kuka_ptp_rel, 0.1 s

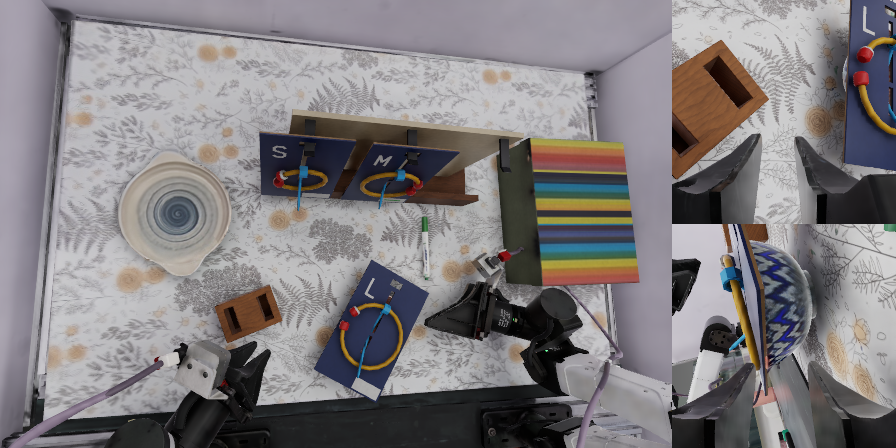R joints 12 104 16 56 -59 64, 221 -91 56, 25 93 -27, -8 -26 -96, 32. L joints 13 28 21 -30 43 -3, 195 228 130, 72 -54 -44, -34 -83 45, 21. Camera 315 218 702, 12 -19 -97, -1 -98 19

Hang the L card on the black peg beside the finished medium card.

R: PTP_REL {A1 0.13, A2 0.10, A3 0.00, A4 0.21, A5 0.07, A6 0.19}
R: GRIP(33.0)
L: GRIP(21.9)
